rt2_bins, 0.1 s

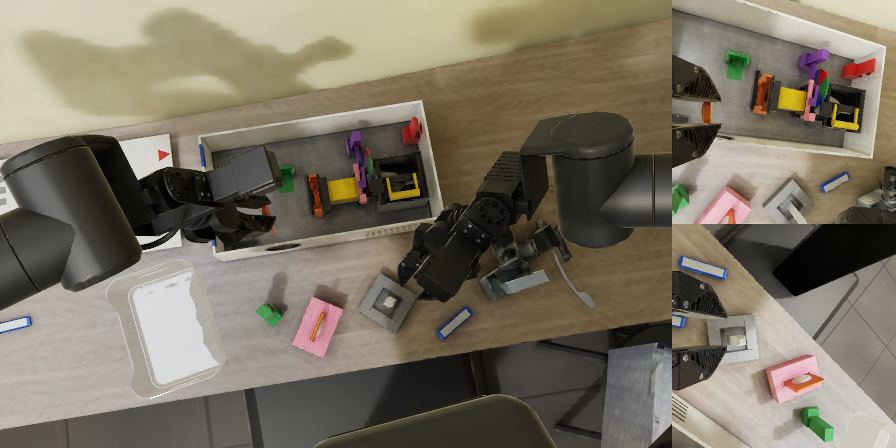R 242 -87 139, -33 36 -87, 74 67 -1, 27. L 370 113 177, 6 -41 -91, -99 -15 1, 22. Camera 202 34 990, 16 -3 -99, -16 -99 0

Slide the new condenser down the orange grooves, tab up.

0 126 141 127 129 128 135 194 121 140 127 128 128 133 255
